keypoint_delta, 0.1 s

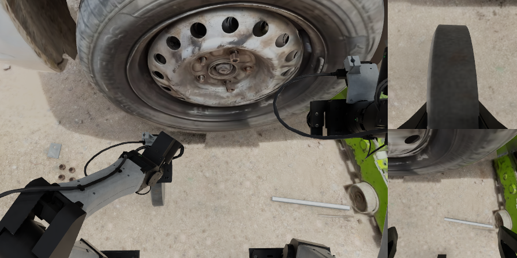R 272 515 254, -1 89 45, 100 0 3, 98. L -129 823 239, -5 95 31, 100 5 2, 34. Camera 981, -2 91 41, 100 2 0

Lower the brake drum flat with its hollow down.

R500500500 L459502499500495500569505501
